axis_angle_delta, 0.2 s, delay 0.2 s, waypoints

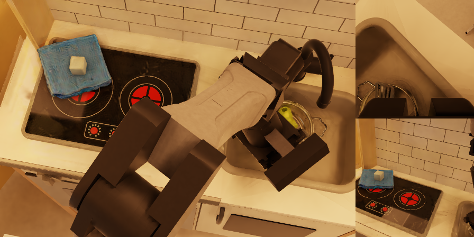R 378 -242 -21, -13 -43 -89, -71 67 -21, 4. Camera 97 -145 780, 35 6 -94, 18 -98 0

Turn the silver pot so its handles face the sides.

position: 0.0 -0.2 -1.7; rotation: -0.28 0.81 -0.52 3.0; gripper: 0.0
